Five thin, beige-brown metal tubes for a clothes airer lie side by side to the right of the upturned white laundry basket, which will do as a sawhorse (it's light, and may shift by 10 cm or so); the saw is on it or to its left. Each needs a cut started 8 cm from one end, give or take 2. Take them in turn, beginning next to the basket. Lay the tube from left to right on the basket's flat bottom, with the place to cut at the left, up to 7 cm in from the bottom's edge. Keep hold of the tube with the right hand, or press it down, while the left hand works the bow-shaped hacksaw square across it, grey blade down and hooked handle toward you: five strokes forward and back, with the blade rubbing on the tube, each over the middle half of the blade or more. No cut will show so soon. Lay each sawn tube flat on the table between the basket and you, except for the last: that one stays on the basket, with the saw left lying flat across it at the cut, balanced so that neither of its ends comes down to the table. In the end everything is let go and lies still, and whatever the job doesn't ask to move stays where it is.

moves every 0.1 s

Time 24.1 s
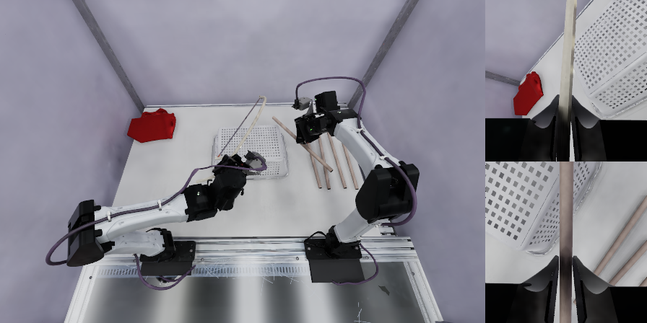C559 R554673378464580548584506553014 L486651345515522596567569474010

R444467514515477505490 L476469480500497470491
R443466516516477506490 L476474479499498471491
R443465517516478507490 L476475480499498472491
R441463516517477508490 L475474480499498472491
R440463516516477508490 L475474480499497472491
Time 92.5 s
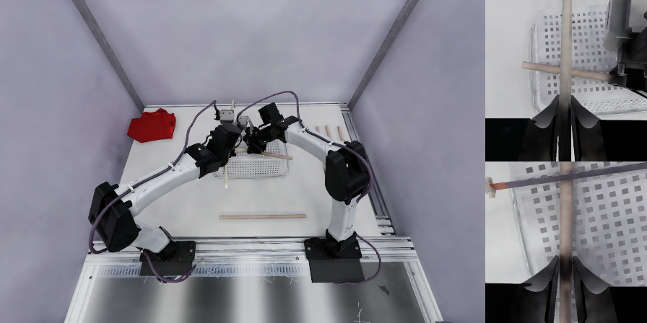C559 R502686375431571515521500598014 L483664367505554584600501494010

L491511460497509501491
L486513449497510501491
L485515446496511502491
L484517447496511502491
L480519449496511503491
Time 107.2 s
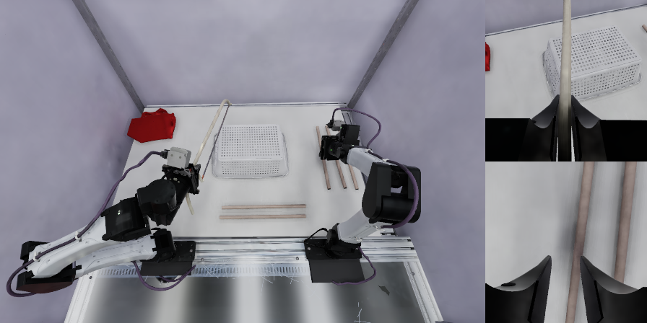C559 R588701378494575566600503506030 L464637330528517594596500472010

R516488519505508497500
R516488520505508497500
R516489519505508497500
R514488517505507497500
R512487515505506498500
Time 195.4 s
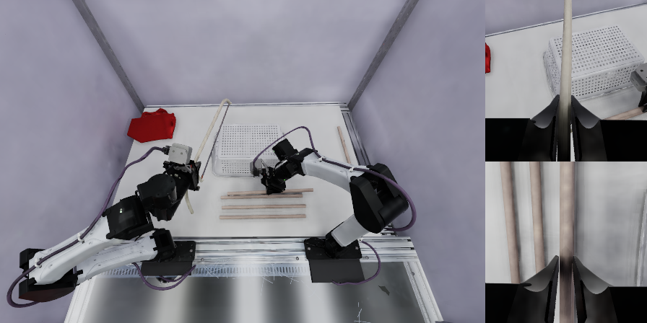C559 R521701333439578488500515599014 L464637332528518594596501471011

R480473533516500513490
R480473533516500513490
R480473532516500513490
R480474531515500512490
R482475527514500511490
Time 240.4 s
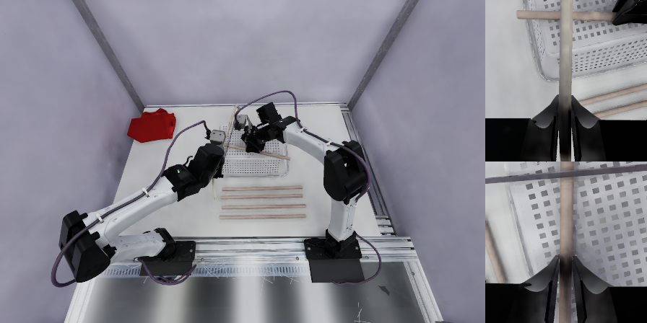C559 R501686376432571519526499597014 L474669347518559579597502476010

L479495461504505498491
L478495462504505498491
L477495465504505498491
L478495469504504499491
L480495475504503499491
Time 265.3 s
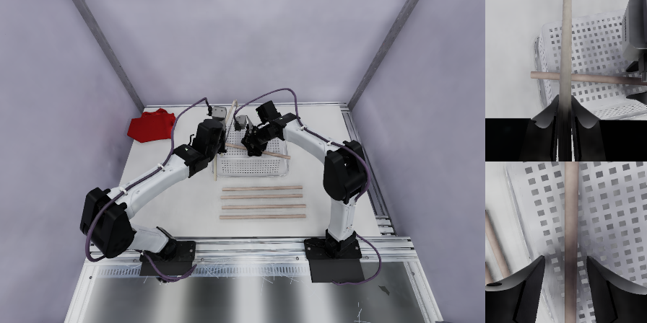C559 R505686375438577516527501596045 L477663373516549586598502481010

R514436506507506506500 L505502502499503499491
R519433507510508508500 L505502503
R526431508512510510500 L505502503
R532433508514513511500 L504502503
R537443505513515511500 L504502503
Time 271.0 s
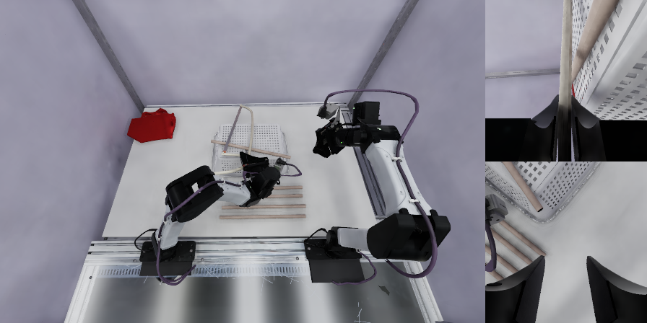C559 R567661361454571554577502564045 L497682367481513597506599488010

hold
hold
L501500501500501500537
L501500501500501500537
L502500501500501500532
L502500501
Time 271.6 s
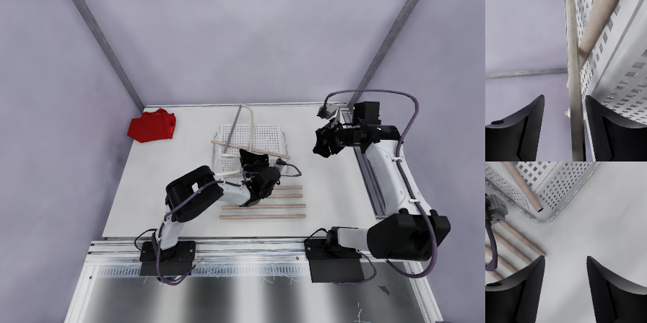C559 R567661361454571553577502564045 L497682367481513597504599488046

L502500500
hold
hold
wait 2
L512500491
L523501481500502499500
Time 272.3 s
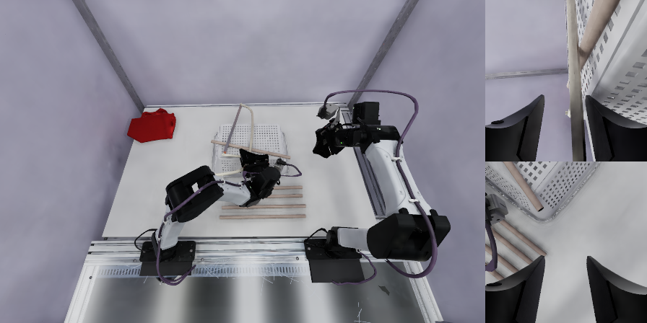C559 R567661360454571553577502564045 L498682367482513597504599488046

L533501472
L538502467500504500500
L534504466499504501500
L527505469499503502500
L517505478
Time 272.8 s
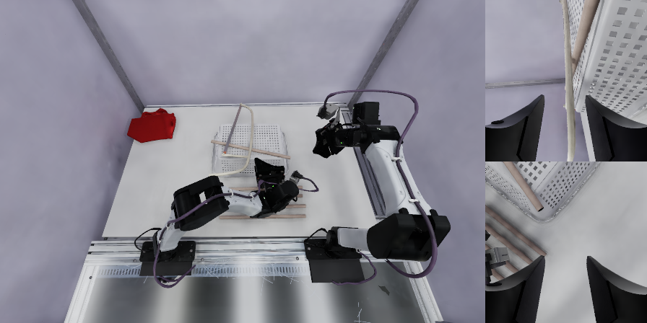C559 R567661360454571553577502564045 L513681355491513599505599487046

L518488479500502501500
L520472477500504502500
L516472481500503501500
L510475486
L499481494
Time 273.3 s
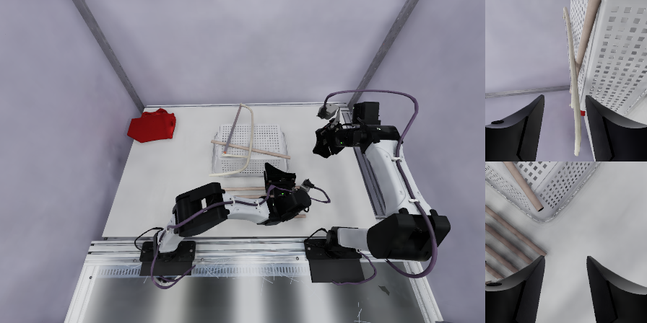C559 R567661360454571553577502564045 L521677348497514599502599486046

L494486499
L494487500502498498500
L495486500502498497500
L495486500502498497500
L495488500502498498500
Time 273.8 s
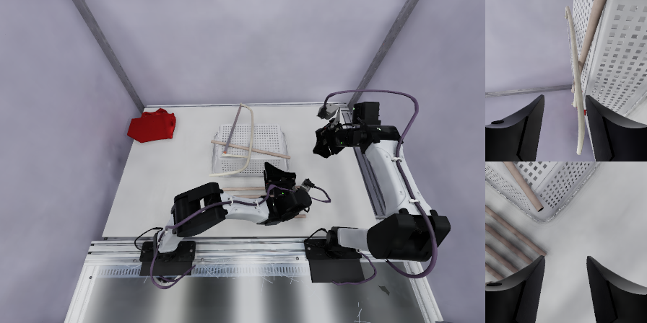C559 R567661360454571553577502564045 L521675347497513599502599487046

L496492500
L497498501
L498502501
L499503501
L499503501
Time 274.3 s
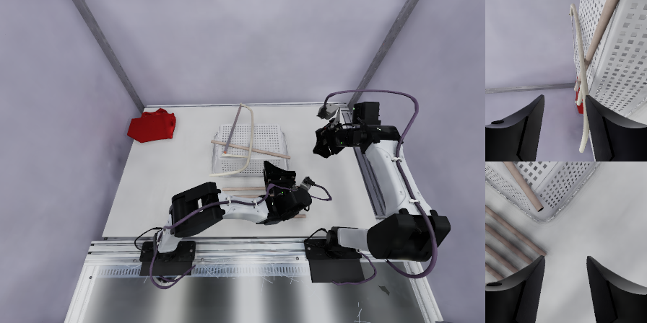C559 R567661360454571553577502564045 L520673347496512599504599488046

L499504500
L499504501
L499504500
L499503500
L500503500
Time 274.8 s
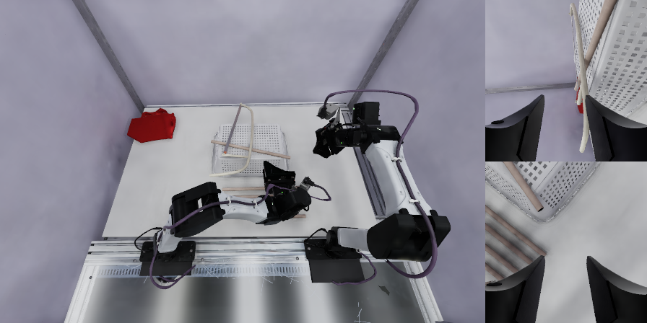C559 R567661360454571553577502564045 L520673347496512599503599488046

L500502500
hold
hold
hold
hold
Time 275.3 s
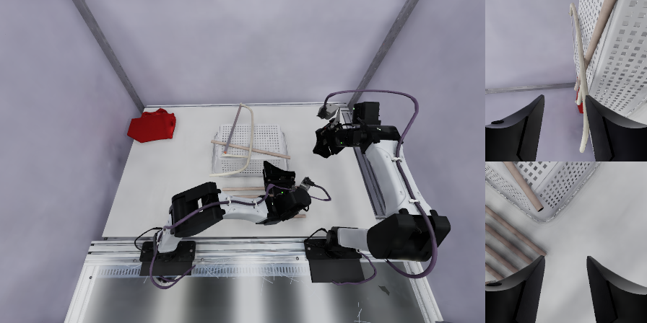C559 R567661360454571553577502564045 L520673347496512599503599488046

hold
hold
hold
hold
hold
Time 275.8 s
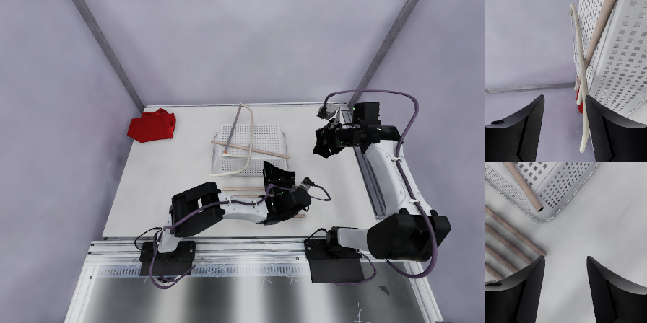C559 R567661360454571553577502564045 L520673347496512599503599488046

hold
hold
hold
hold
hold
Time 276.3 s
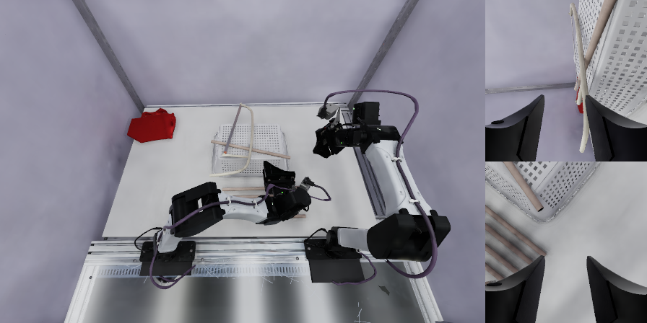C559 R567661360454571553577502564045 L520673347496512599503599488046

done
